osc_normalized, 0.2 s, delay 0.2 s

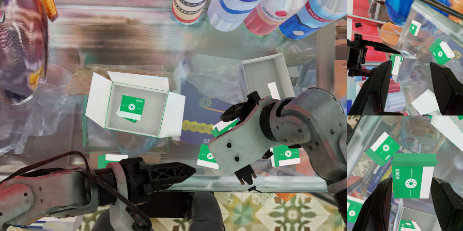R 290 -117 101, -12 34 -93, 85 52 8, 38. L 221 -38 124, 10 -90 -43, -33 38 -86, 43. Camera 301 3 699, 1 -5 -100, 3 -100 5

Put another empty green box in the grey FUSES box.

[0.105, -0.097, -0.027, -0.064, -0.101, -0.096, 0.35, 0.000, 0.000, 0.000, 0.006, -0.014, 0.003, -0.03]
